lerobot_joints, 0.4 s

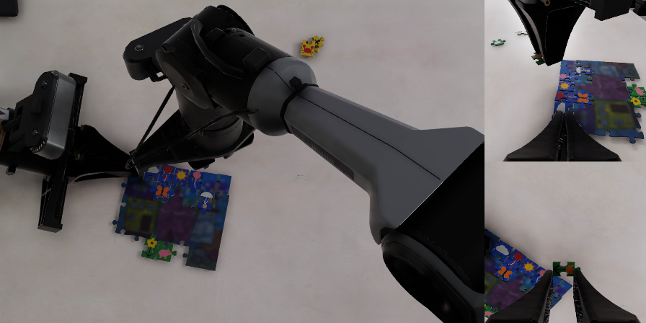R joints 43 122 -85 0 59 16, 290 -25 35, -2 -2 -100, 46 -89 1, 17. L joints -7 127 -51 96 -67 -18, 278 62 11, -10 -89 -44, -99 10 2, 1. Camera 19 -10 831, 31 -6 -95, -1 -100 6
{"right_j1.pos": 43.4, "right_j2.pos": 121.8, "right_j3.pos": -84.8, "right_j4.pos": -0.3, "right_j5.pos": 58.7, "right_j6.pos": 15.6, "right_grip.pos": 18, "left_j1.pos": -7.3, "left_j2.pos": 127.2, "left_j3.pos": -50.9, "left_j4.pos": 95.8, "left_j5.pos": -66.7, "left_j6.pos": -18.4, "left_grip.pos": 1}

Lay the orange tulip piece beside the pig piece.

{"right_j1.pos": 50.4, "right_j2.pos": 115.0, "right_j3.pos": -75.3, "right_j4.pos": -0.5, "right_j5.pos": 54.3, "right_j6.pos": 2.9, "right_grip.pos": 13, "left_j1.pos": -7.3, "left_j2.pos": 127.2, "left_j3.pos": -50.9, "left_j4.pos": 95.8, "left_j5.pos": -66.7, "left_j6.pos": -18.4, "left_grip.pos": 1}
